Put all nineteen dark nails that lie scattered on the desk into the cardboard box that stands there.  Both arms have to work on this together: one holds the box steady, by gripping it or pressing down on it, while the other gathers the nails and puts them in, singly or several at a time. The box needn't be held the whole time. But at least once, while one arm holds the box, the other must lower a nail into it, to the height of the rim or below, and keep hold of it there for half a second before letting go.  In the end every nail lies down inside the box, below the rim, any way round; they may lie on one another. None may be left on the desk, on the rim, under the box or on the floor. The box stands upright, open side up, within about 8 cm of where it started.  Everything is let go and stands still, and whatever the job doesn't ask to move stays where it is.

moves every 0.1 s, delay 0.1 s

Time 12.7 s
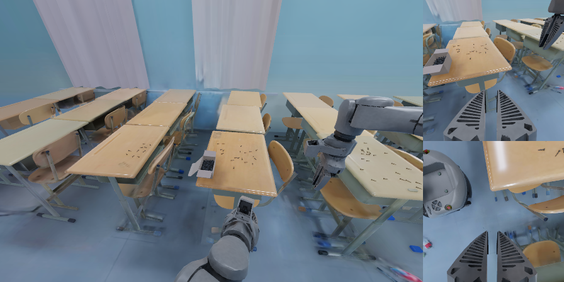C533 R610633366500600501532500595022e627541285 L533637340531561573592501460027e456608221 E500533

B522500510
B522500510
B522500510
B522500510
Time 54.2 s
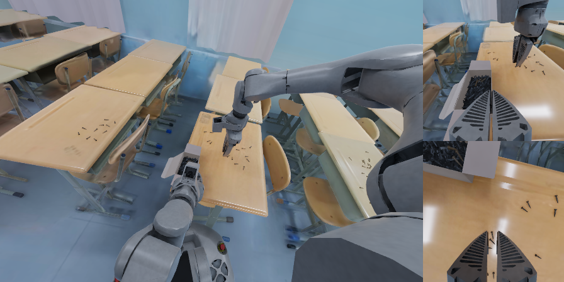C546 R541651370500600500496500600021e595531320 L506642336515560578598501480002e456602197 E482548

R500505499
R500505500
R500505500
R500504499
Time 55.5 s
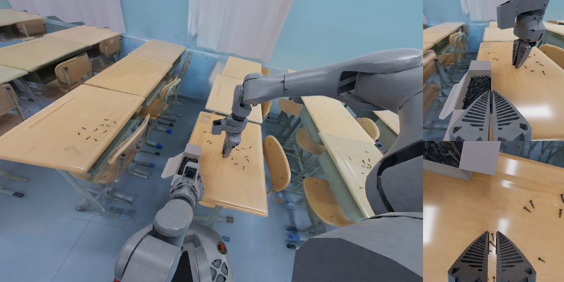C546 R541654370500600500496500600017e594532320 L506642336515560578598501480002e456602197 E482548

R500500500500500500483
R500500500500500500495
R500500500500500500495
R500500500500500500495
R500499500
R500497500
R500491500
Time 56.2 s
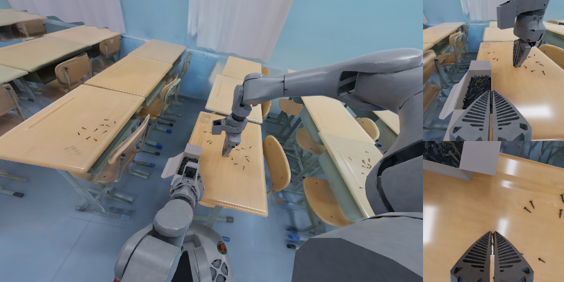C546 R541653370500600500495500600005e595531320 L506642336515560578598501480002e456602197 E482548

R501487500
R502485501
R503485501
R503490500
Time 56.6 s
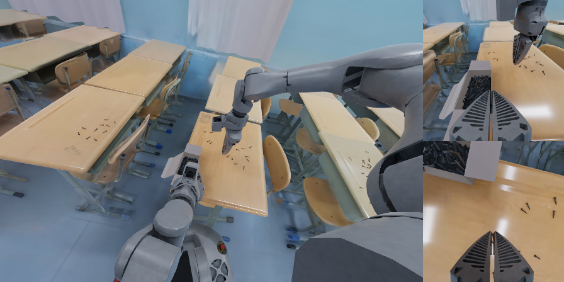C546 R540648370499600500495500600005e595529320 L506642336515560578598501480002e456602197 E482548

R503496500
R504500500
R504500500
R503500500
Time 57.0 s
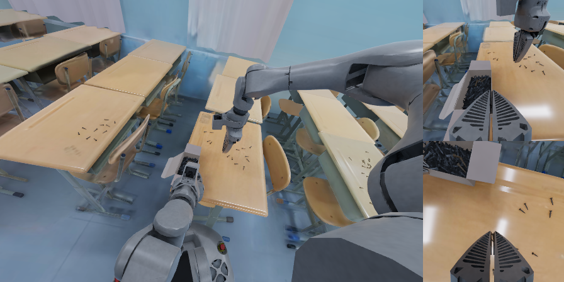C546 R540647370499600500495500600005e595528320 L506642336515560578598501480002e456602197 E482548

R502500501
R502500500
hold
hold
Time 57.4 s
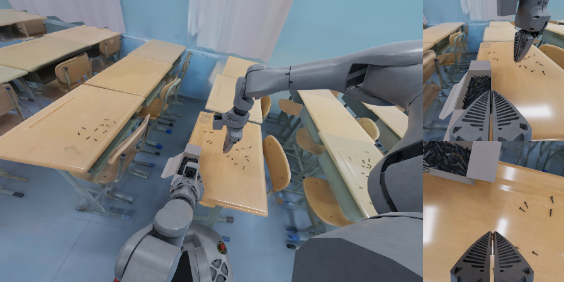C546 R541647370500600500496500600005e595528320 L506642336515560578598501480002e456602197 E482548

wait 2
R495497497499499500495
R491494495498498500495
R478486489497498501495
R468479485497498501495
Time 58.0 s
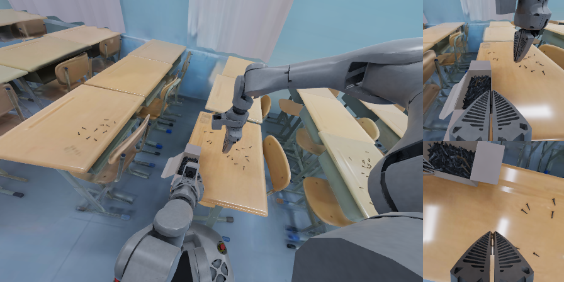C546 R538644368500600498494502600005e593527321 L506642336515560578598501480002e456602197 E482548

R459475480497497501495
R455474476496497501495
R450481473496497501495
R446489471496497501495
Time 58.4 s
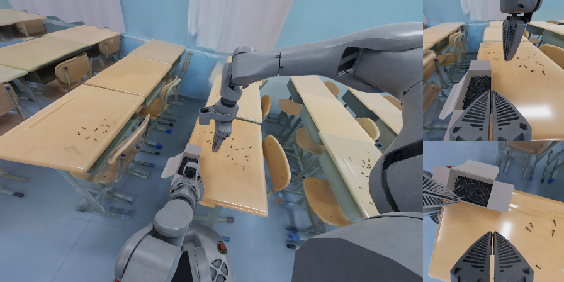C546 R520634359498600493491507599005e585524326 L506642336515560578598501480002e456602197 E482548

R451499471495497501495
R458505474495497500495
R468516480496497500495
R475525484496497501495
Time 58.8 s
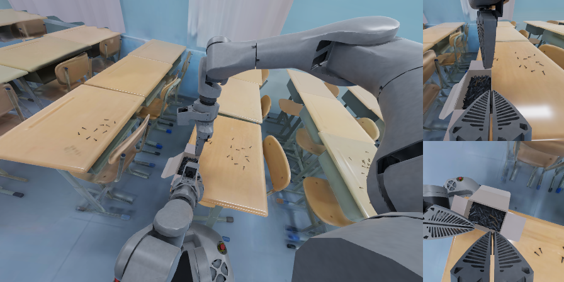C546 R503635350498599487487513598005e573526330 L506642336515560578598501480002e456602197 E482548

R486524489496498501514
R492519494497498501509
R496511498498499501508
R497505498
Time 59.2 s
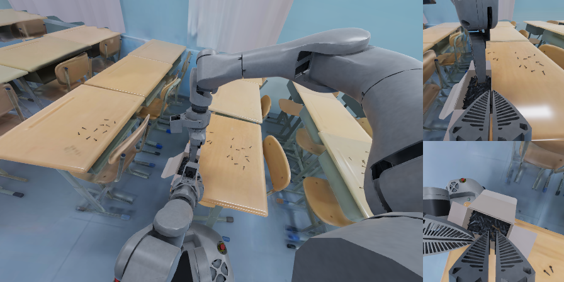C546 R500643348497599483485516598013e569531330 L506642336515560578598501480002e456602197 E482548

R498502499
R498501499
R499501499
hold
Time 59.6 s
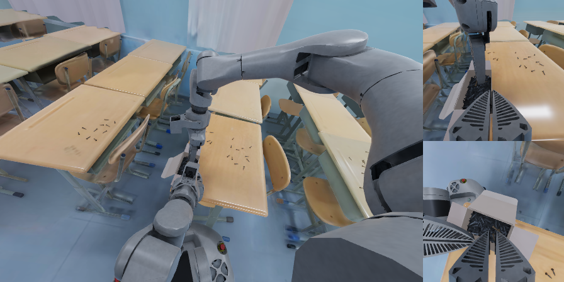C546 R500643348497598483485517597013e569531330 L506642336515560578598501480002e456602197 E482548

hold
hold
R500496499501498500500
R500492499502496500500
R500481503502494500500
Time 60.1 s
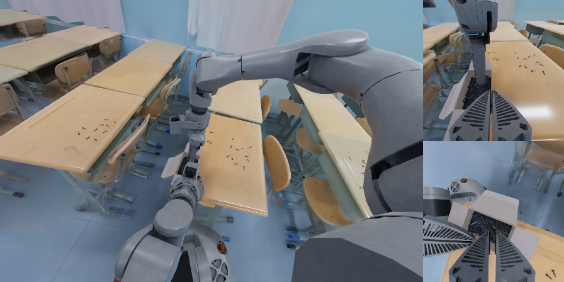C546 R500642347497599484482516597013e569529330 L506642336515560578598501480002e456602197 E482548

R501473505502493501500
R503472512503491501500
R506476516503491501500
R509482523504490501500
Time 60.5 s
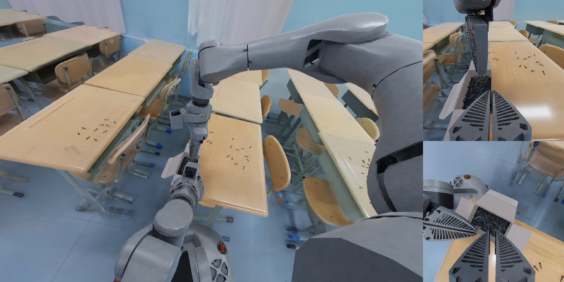C546 R502633350499599486471513595013e571523330 L506642336515560578598501480002e456602197 E482548

R513488528504490501500
R517493535503490501500
R520495542503489501500
R522497545504489501500
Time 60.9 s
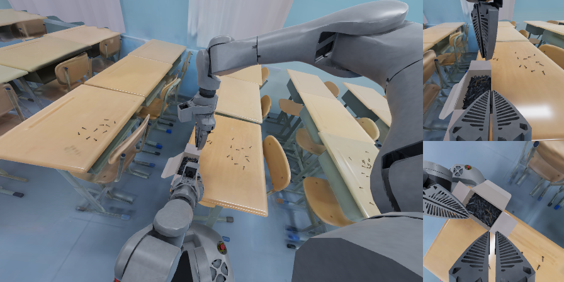C546 R509631363500600490456509590013e575520329 L506642336515560578598501480002e456602197 E482548

R522497545504489502500
R519502539503490501500
R517507532503490501500
R514516525502490501500
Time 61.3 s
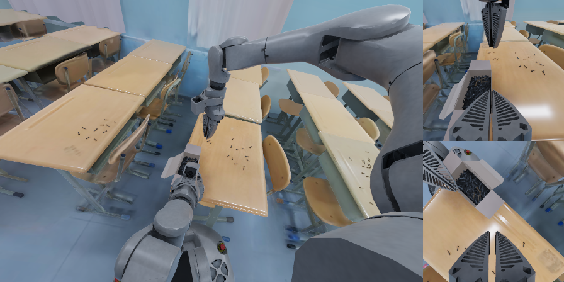C546 R518632379500600496443504582013e577522329 L506642336515560578598501480002e456602197 E482548

R512522522502491501500e496508501
R510527518502492500500e494509502
R504525515502492501500
R503520509502493501500
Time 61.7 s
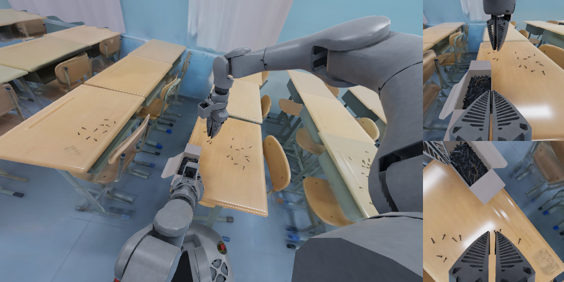C546 R522641387500600499433501575013e576525329 L506642336515560578598501480002e456602197 E482548

R503515504501494500500
R500512502
R499513501
R499508500
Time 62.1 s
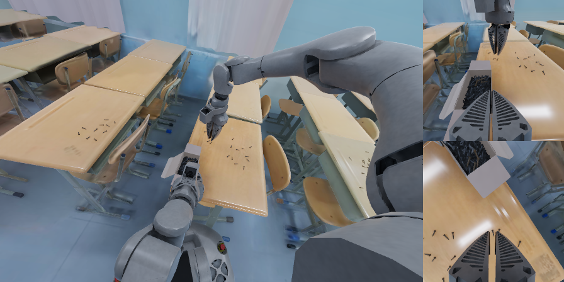C546 R523646388500600500430500571013e576529329 L506642336515560578598501480002e456602197 E482548

R499503500
hold
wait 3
R502505499500500500508
R503510498500501500508
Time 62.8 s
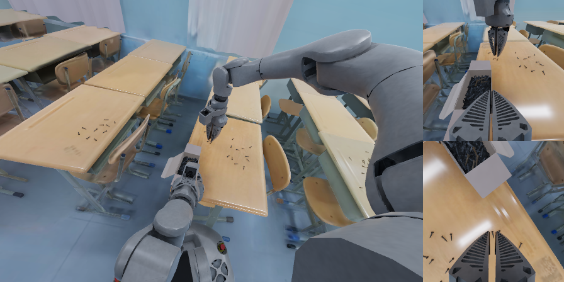C546 R523648388500600500430500571016e575530329 L506642336515560578598501480002e456602197 E482548

R503510497500501500506
R503509498
R503510499
R503507499
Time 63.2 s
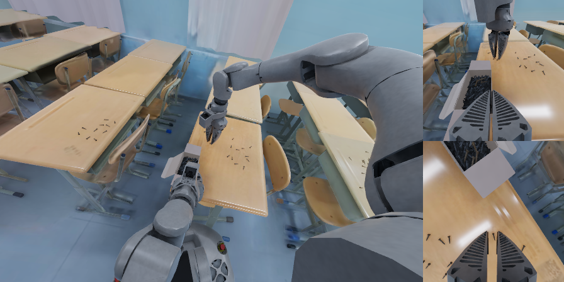C546 R524651388500600500430500571021e575531329 L506642336515560578598501480002e456602197 E482548

R502505500
R500505500
R500505500
R500504500
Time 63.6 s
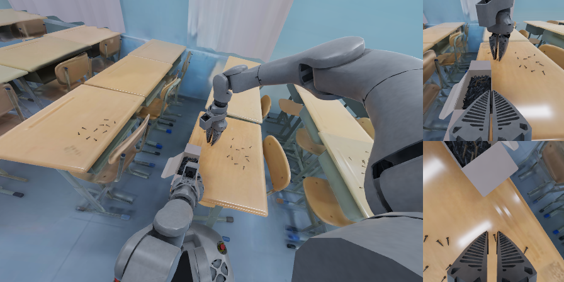C546 R524653387500600500430500571021e575532329 L506642336515560578598501480002e456602197 E482548

R500502500
R500501500
R500500500500500500496
hold
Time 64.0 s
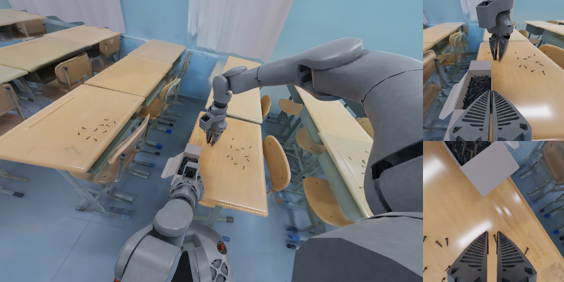C546 R524654387500600500430500572020e575533329 L506642336515560578598501480002e456602197 E482548

hold
hold
hold
hold
R500500500500500500483
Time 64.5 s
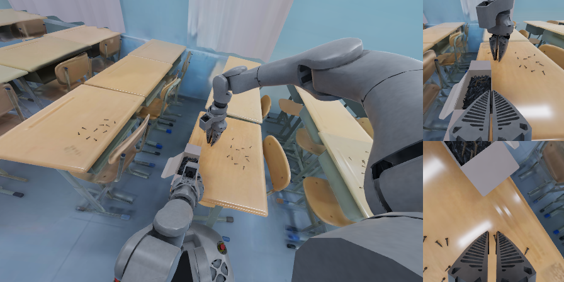C546 R524654387500600500430500571017e575533329 L506642336515560578598501480002e456602197 E482548

R500500500500500500483
R500500500500500500495
R500500501500500500495
R500500501500500500495
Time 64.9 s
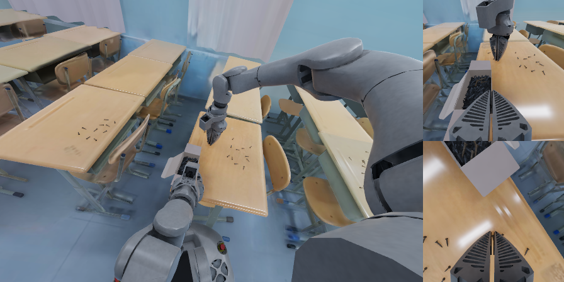C546 R524654387500600500430500571005e575533329 L506642336515560578598501480002e456602197 E482548

R500499500
R500498499
R500492500
R501486501
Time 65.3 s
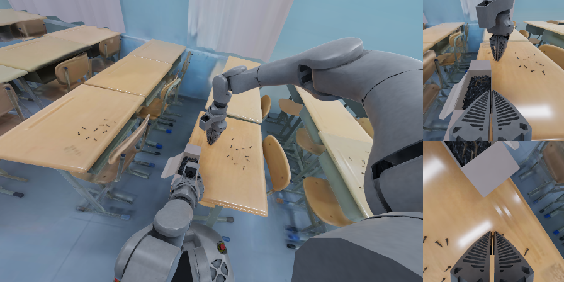C546 R524653387500600500430500571005e575532329 L506642336515560578598501480002e456602197 E482548

R500483501
R500483502
R500488501
R500495501
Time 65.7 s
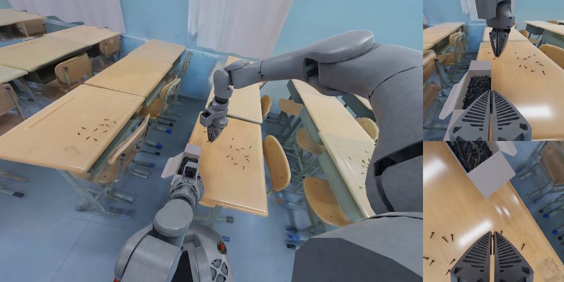C546 R524647387500600500429500571005e576529329 L506642336515560578598501480002e456602197 E482548

hold
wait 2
R499495499
R499490497499501501495
R495479493498501501495
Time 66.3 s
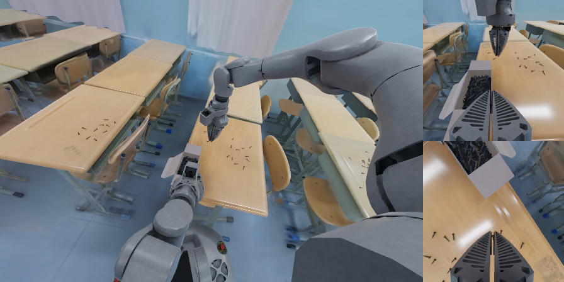C546 R524646387500600499430500571005e577527329 L506642336515560578598501480002e456602197 E482548

R492470490498501501495
R488467487498502501495
R487468484
R483476479498502500495
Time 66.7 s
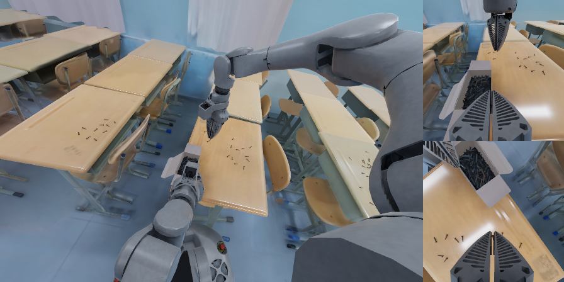C546 R520635381499600496432502573005e578521328 L506642336515560578598501480002e456602197 E482548

R480483475497502500495e495480500
R477491467497501500495e493482501
R474494464498501501500
R471498458498501501500
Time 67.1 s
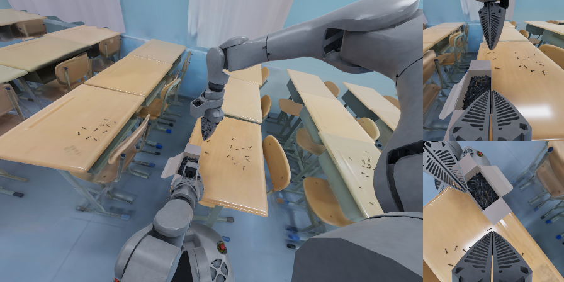C546 R511630368498600491434505575000e577516328 L506642336515560578598501480002e456602197 E482548

R468499455498501500500
R500500500500500500500
R500500500500500500500
R497501494
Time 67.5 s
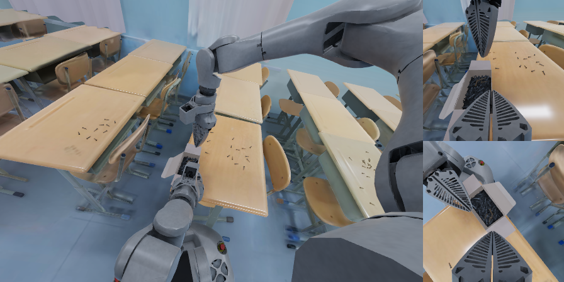C546 R507630361498599490435506576000e575514328 L506642336515560578598501480002e456602197 E482548

R493500490
hold
R498500500
R498500500
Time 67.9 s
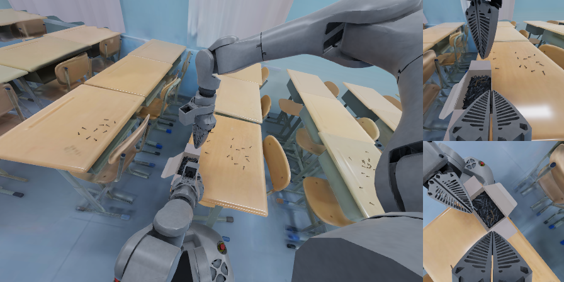C546 R505630359498599490435507575000e575514328 L506642336515560578598501480002e456602197 E482548

R498499500
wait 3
R504499503501505500522
R508497506501510499522
R520497515502515499517
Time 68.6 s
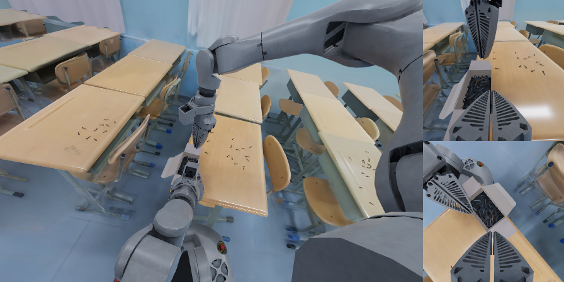C546 R506630359498600490440506580018e577514328 L506642336515560578598501480002e456602197 E482548

R528498523502518499500
R535502526502521498500
R537505528503523498500
R528514520503524498500
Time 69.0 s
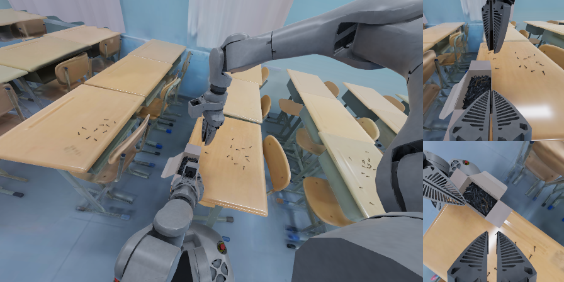C546 R517630369497600495464504593020e580515327 L506642336515560578598501480002e456602197 E482548

R518522511503524498500
R504531504502522498500
R496537501501520497500
R494531498500516497500
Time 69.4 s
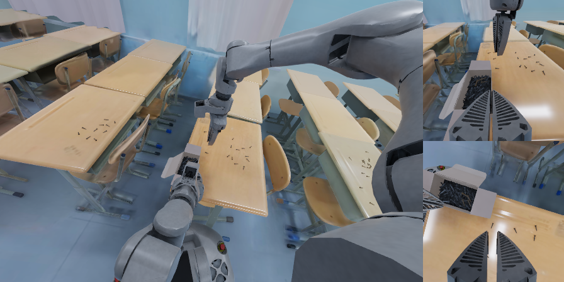C546 R519639373498600500495500600020e580521328 L506642336515560578598501480002e456602197 E482548

R496522496500513498500e488526504
R500516498500507499500e495519501
R505519496499503499500
R504512498
